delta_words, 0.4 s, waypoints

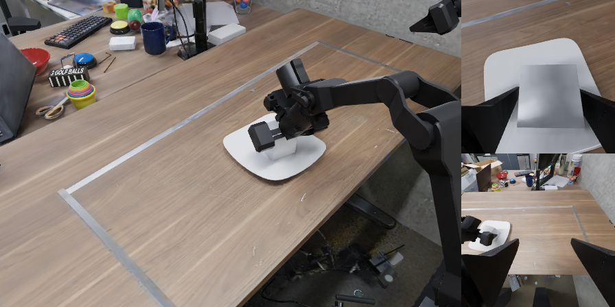R 434 358 840, -56 65 52, 69 1 72, 86. L 112 599 722, -24 83 50, 90 0 44, 86. Camera 643, 0 67 74, 100 1 0

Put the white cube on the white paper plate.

L right 14 up 58 near 28 tipaway 0 close 1
